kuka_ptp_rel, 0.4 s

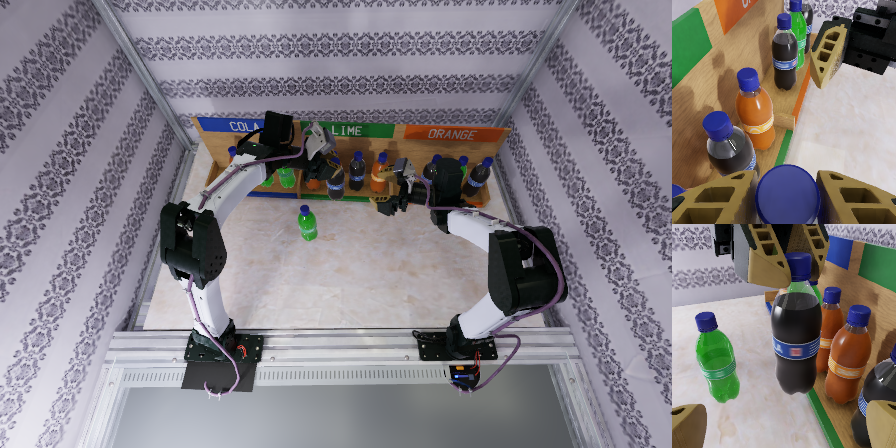R joints 8 94 50 27 -62 -16, 379 -105 197, 32 93 -15, 95 -33 0, 79. L joints -19 111 97 -26 50 34, 430 7 233, 19 -88 -43, -98 -21 -1, 28. Camera -104 1 848, 49 1 -87, 0 -100 -1

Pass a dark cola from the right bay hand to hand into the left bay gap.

R: PTP_REL {A1 5.96, A2 -1.62, A3 0.79, A4 1.63, A5 13.27, A6 6.30}
L: PTP_REL {A1 6.17, A2 -6.05, A3 -9.42, A4 6.32, A5 -2.46, A6 -4.24}
L: GRIP(0.0)
